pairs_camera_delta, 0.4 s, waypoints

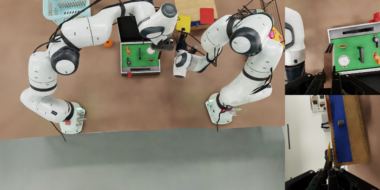R 285 -456 1190, 12 -96 24, -10 23 97, 4. L 114 -307 1046, 1 13 99, -100 -9 2, 17. Camera 1217, -1 -20 -98

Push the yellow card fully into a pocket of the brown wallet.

R: position x=-53 y=+144 z=-75 rotation rx=+6.8 ry=-25.3 rz=+9.6 grip=-4 | L: position x=+1 y=+0 z=+0 rotation rx=+0.0 ry=+0.1 rz=+0.0 grip=-16
